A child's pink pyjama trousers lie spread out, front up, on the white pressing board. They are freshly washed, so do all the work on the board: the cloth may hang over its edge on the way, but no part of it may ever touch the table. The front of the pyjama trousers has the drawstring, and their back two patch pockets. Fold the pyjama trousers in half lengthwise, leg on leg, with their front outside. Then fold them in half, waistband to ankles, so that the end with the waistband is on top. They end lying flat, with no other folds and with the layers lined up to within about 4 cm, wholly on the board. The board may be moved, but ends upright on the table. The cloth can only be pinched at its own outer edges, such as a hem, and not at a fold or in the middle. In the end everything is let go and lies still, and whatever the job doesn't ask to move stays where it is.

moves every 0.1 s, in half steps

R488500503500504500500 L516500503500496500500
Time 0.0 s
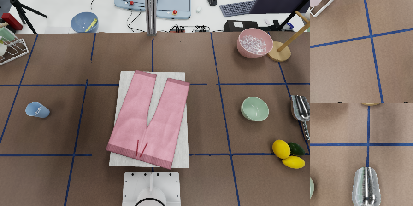C570 R703641317487599505599513504088 L289639316498600502598502483088

R474502503498508500500 L530502507500494500500
R438504509496520502500 L575504515498484498500
R406506512496530502500 L613506525498476498500
R367508518494544502492 L660508535496466496492
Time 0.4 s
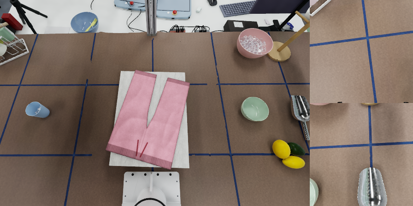C570 R697642318487599505599513496088 L296640318498600501599502488088

R337508521492552504492 L696510541496458496492
R317510524492560504489 L720512546494454496489
R305510527490564504489 L734512547494450494489
R299510527490566504492 L742514547494448494490
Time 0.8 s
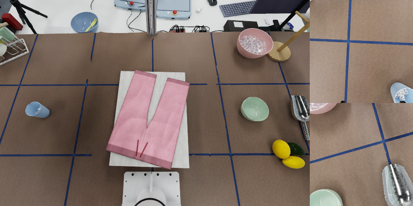C570 R677643321486599504595514472079 L320641323500600499600500507079

R295510529490566504493 L744514547494448494493
R295510527490566504492 L746514547494448494491
R293512527490566504492 L746514549494448496492
R293512527490566504492 L748514549494448496491
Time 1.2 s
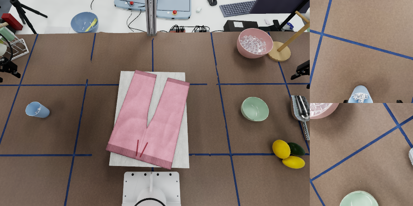C570 R653644325486599504583514447072 L349643330503600497596499529071

R293512527490566504493 L748514549494446496493
R293510527490566504492 L748514549494446494491
R293510527490566504493 L746516549494446494493
R293510527490566504492 L746516549494446494491
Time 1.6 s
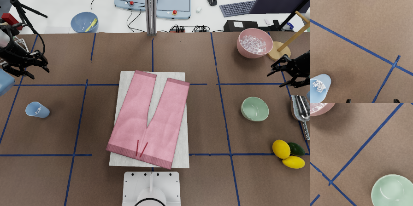C570 R628646329485599504565512425064 L379645336505600495587498549064

R293510527490566504492 L746514549494448496493
R293512527490566504492 L746516549494448496491
R293512527490566504492 L746516547494448496492
R293516527490568504491 L746518547494448496489
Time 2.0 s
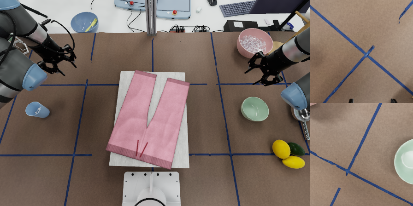C570 R604647332485599504542510410056 L408647342508599494574498567056

R293518527490568504492 L748518547494448494491
R293520527490568504489 L748522547494448494488
R293522527490566504490 L748524547494448494489
R297524525490564504489 L742526545494448494488
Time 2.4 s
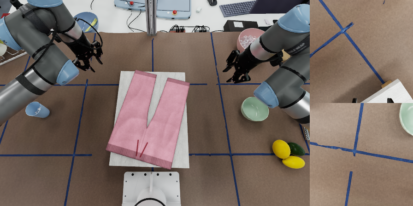C570 R579650336484599504515507401047 L438649348512599494558498582047

R299528525490562504489 L738528543494450496490
R315530524492556504495 L718530538496454496493
R331530522492552502495 L700532533496460496495
R345536521492546502500 L683536528496464496500
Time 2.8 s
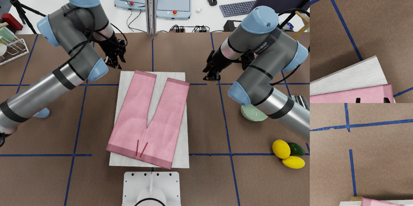C570 R557653339484599505491503401039 L464653353515599494541499591038

R353540521494542502500 L673542524496468496500
R367560520494532502500 L655562515498474498500
R377580522496526502500 L638580508498480498500
R395594519498516502500 L614594497498486498500
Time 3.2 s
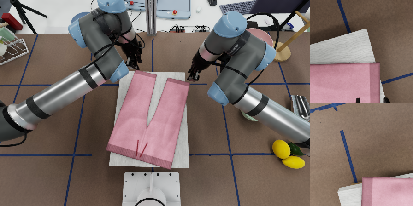C570 R541660342484599505476501403039 L483660355516599495530500595038

R411602518498510500500 L594602490500492500500
R433590513 L570590489
R450574510 L550574490
R466550506 L532550493
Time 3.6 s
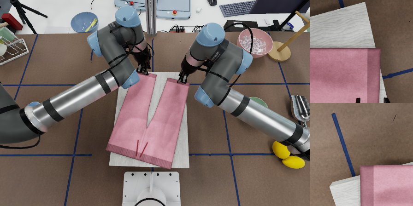C570 R533671344484599505473500404039 L492671354516599495527500596038

R480530503 L520530495
R488516501 L512516495
R492508500 L508508498
R494504500 L504502498
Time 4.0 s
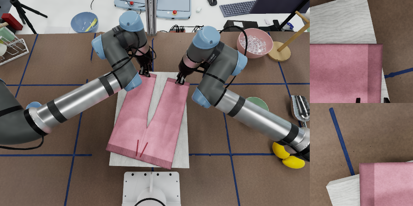C570 R531673344484599505472500404039 L494674353516599495527500596038

R496502500
hold
hold
L498496500
hold
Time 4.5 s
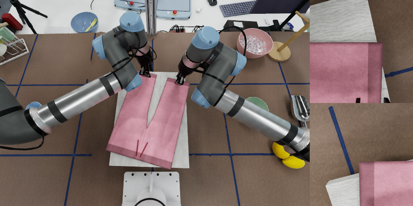C570 R531674344484599505473500404039 L494674353516599495527500596038

hold
hold
L496502502
L496502502
L496502504
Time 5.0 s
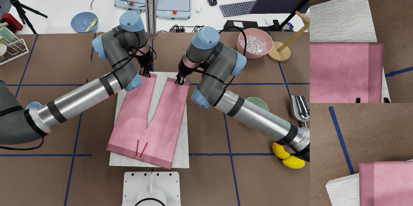C570 R531674344484599505473500404039 L494674353516599495528500596038

L498500502
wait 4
R500500502 L500502502
R500502504 L500502504
R500502506 L498502504
R498502506 L498502506
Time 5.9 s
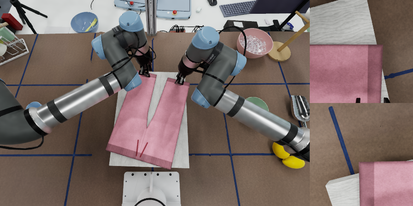C570 R531674344484599505473500404039 L493674354516599495527500596038

R498502508 L500500506
R498502510 L500500506
R498502510 L500500508
R498502510 L500500508
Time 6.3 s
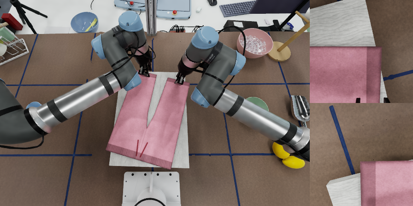C570 R530674345484599504473500404039 L493675354516599495527500596038

R498502510 L500500508
R498502510 L500500506
R498502510 L500500506
R498502510 L502500506
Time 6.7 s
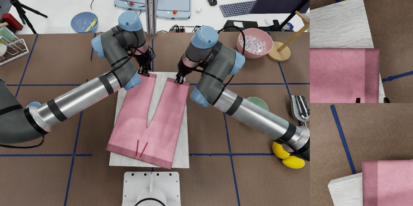C570 R530675345484599504473500404039 L492675355516599495527500596038

R498502510 L502500506
R498502510 L502500506
R498504510 L500500506
R498504510 L500500506
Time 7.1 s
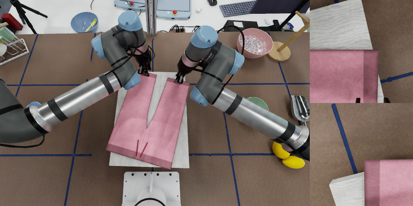C570 R530675346484599504473500404039 L492676356516599495527500596038

R498504508 L502500506
R500504508 L502502504
R500506506 L504502504
R500506506 L504504502
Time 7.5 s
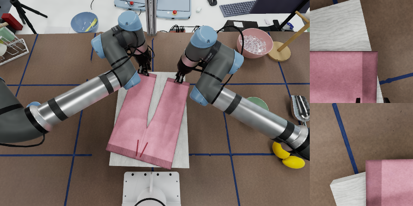C570 R530676347484599504473500404039 L492676356516599495527500596038

R500506504 L504504502
R498504504 L504504502
R498506504 L504504500
R498506502 L504504500
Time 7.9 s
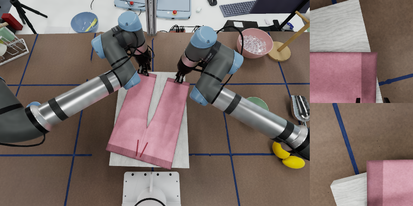C570 R530677347484599504473500404039 L491677357516599495527500596038

R498508502 L504504498
R498508502 L506506498
R498508500 L506506498
R498508500 L506506498
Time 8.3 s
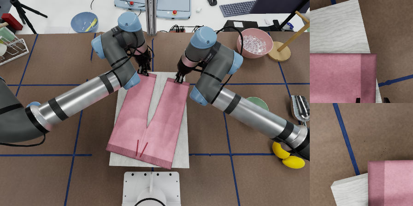C570 R530677347484599505473500404039 L491678357516599495527500596038

R498508500 L508506496
R498508500 L508506496
R498508500 L506506496
R498510500 L506506496
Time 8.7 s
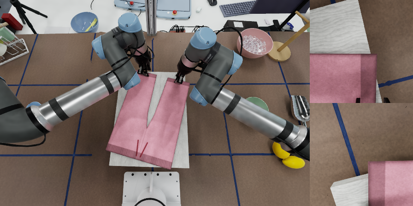C570 R530678348484599505473500404039 L491678357516599495527500596038

R498510498 L506508496
R496508498 L506506496
R496508498 L508506496
R498508500 L508506496
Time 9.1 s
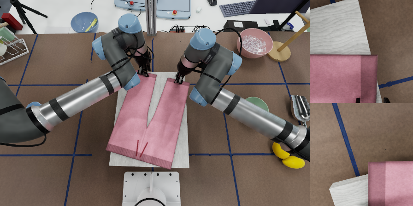C570 R530679347484599505473500404039 L491679357516599495527500596038

R498508500 L508506496
R498510500 L508508496
R498510500 L508508496
R500500500 L500500500
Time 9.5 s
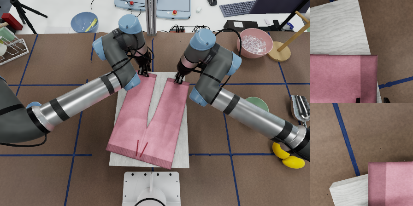C570 R530679348484599505473500404039 L491680357516599496527500596038

R500500500
R500498500
R500496500
R500494500
R500494500
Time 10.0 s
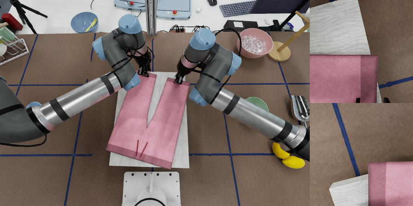C570 R530679348484599505473500404039 L491680357516599495527500596038

R500496500500500500462 L500500500500500500462
R500498502500500500462 L500500500500500500462
R500500502500500500462 L502500500500500500462
hold
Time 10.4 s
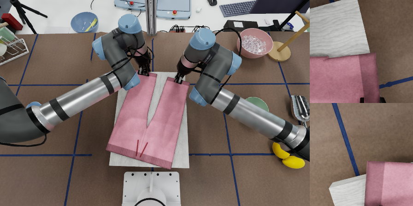C570 R530679347484599505473500404018 L491680357516599495527500596019

R500500502500500500478 L502502500500500500474
R500502500500500500489 L502504498500500500488
R500502500500500500488 L502504498500500500488
R500500500500500500488 L502502498500500500488
L502502498
L502502498
R498488496 L500490492
R496474494500498500490 L497476488500498500490
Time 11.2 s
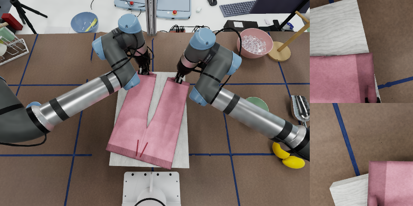C570 R530679348484599504473500404012 L491679357516599496527500596012

R489440486500494500490 L491442476500494500490
R485408481500490502490 L487410469500492500490
R479376473502488502490 L478376459500488500490
R474352467502484502490 L472350451500484500490
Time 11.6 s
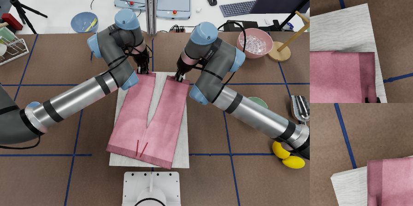C570 R529670345484599504476500403012 L490670354516599496524500597012

R470324459502482500490 L465320440500482500490
R468300455500480500490 L461298432500480500490
R466278453500480500490 L459276428500478500490
R466262451500478500490 L457262428500478500490
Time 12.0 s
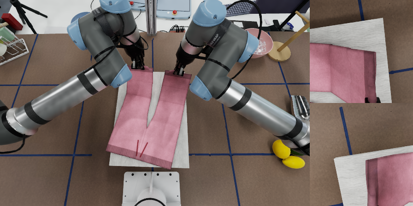C570 R525647341483599503483500401012 L486647346516599497517500599012

R466254453500480502490 L459252430500478500490
R468248455502480502490 L459248432500480498490
R470250455502482502490 L463250434500482498490
R474254455502484500490 L469250437500484498490
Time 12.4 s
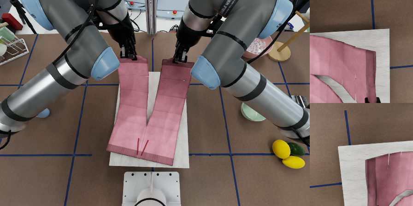C570 R520617336483599502492500400012 L481618338517599498508500600012

R480264455500486500490 L475260441500488498490
R484274455500490500490 L479270443500490500490
R490294456500492500490 L486292449500494500490
R494312458 L492310454
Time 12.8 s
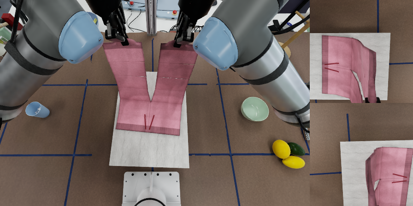C570 R518590331483599501496500400012 L478591332517599499503501600012

R498342464 L494340462
R501366470 L499364470
R501392480 L499392482
R500412490 L500412492
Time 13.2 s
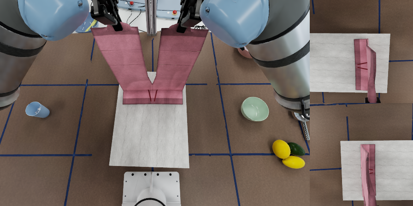C570 R518574327483599501497500400012 L478574328517599499503501600012

R500422504 L500420506
R501426516 L501424518
R501414532 L501412532
R502400544 L502398544
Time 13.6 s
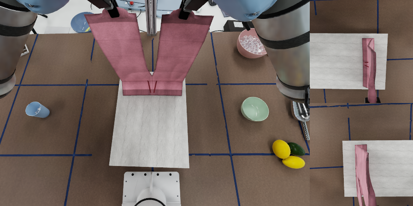C570 R518564329483599501498500400012 L478565330517599499503501600012

R502390552 L502388552
R503384558 L503382558
R502404552 L502402552
R502426544 L502424546
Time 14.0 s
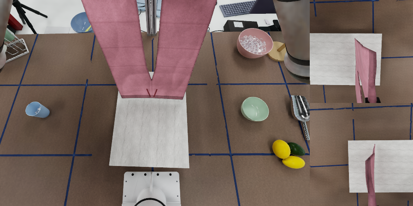C570 R518552335483599501498500400012 L478552336517599499503501600012

R501478524 L503476524
R500524506 L502522508
R499582480 L501578480
R500626460502500502490 L500624460502500500490
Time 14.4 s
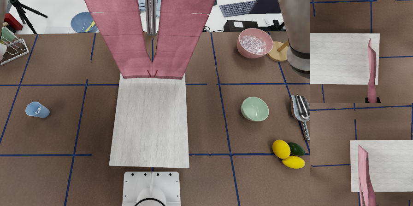C570 R518552337483599501497501400012 L478553338517599499503501600012

R497668432504500502490 L499664432506500500490
R498692412508500502490 L498690412508500500490
R497708392510500502490 L497704392512500499490
R497714378512500503490 L499710378514500497490
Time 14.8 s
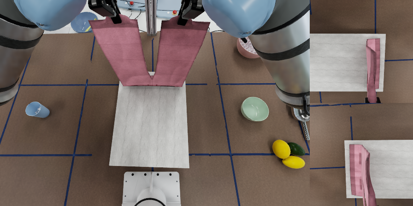C570 R518574328483598504497503400012 L478575329516599502503498600012

R496708366514500503490 L498704366514500497490
R496700358516500503490 L498698358516500497490
R495678354516500503490 L497676354516500497490
R495660352516500503490 L497658352516500497490
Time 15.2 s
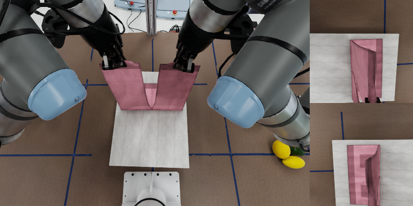C570 R517599312482598510497510400012 L477599313517598508503491600012

R496632358514500503490 L498630358514500497490
R496610364514500503490 L498608364514500497490
R497582378512500503490 L497582378512500499490
R497562392510500504490 L497560392510500500490
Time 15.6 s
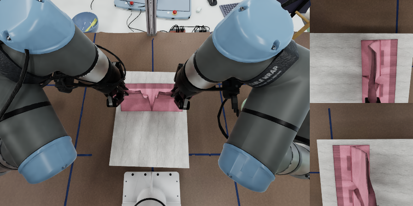C570 R517613296481597516497515401012 L477613296517598514503486599012

R498540422508500504490 L498538422508500500490
R500524448 L500522450
R501512470 L501510472
R501506484 L501504486
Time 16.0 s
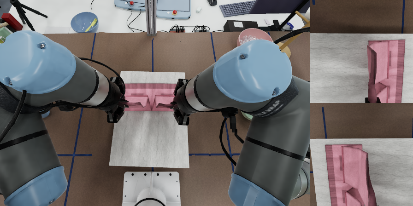C570 R517617288480596518497518402012 L477617289517597516503483599012

R500502492 L502500492
R500500496 L502500496
hold
hold
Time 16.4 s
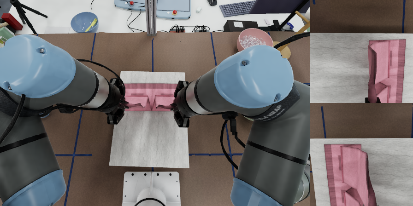C570 R517617287479596519497518402012 L477617288517597517503483598012

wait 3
R501488516498500498490 L499488514498500500490
R501476530 L499476528
R503448562494500498490 L501446564494500500490
R504422590490500498490 L502420592490500500490
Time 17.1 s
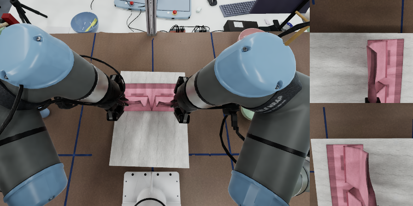C570 R517614291480596517497517402012 L477614291518597515503484599012

R503386620488500499490 L503386622488500501490
R504358640486500497490 L502358642486500501490
R505336650484500497490 L503336652484500501490
R505322654484500497490 L503322656484500501490
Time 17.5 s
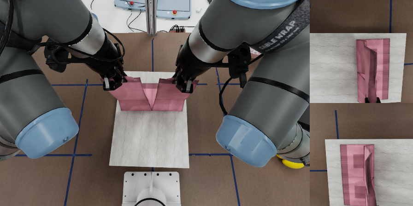C570 R517599306481598512498511401012 L477600307517598510503490599012

R505322648484502499490 L503322650484500499490
R506328640484502499490 L504326642484500499490
R506350624486502499490 L504348626486498499490
R505370610488500499490 L503368612488498499490
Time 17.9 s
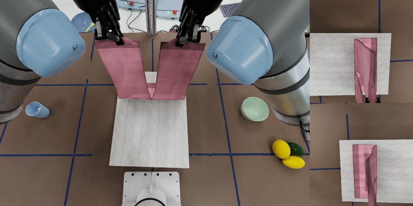C570 R518579323482598505497505400012 L478580324517598503503496600012

R504402594490500498490 L502402596490498500490
R504430580492500498490 L502428582492500500490
R503462568 L501460568
R503486558 L501484560
